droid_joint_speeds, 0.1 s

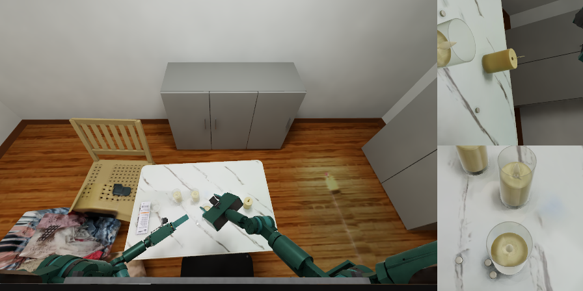R joints -95 111 84 -57 9 13 -41, 364 38 237, 51 50 -70, 70 -71 0, 80. L joints 71 99 -98 15 38 -67 -64, 299 161 197, 62 -74 -26, -10 -40 91, 80. Torso joints 264. Base. Camera 60 0 1107, 59 0 -81, 0 -100 1

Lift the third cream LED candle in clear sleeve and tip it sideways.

[-0.07, 0.04, 0.03, -0.10, -0.05, 0.13, -0.01, 0.00, 0.00, -0.01, -0.09, 0.01, 0.07, -0.12, -0.13, 0.00, -0.066, 0.000, 0.000, 0.00]
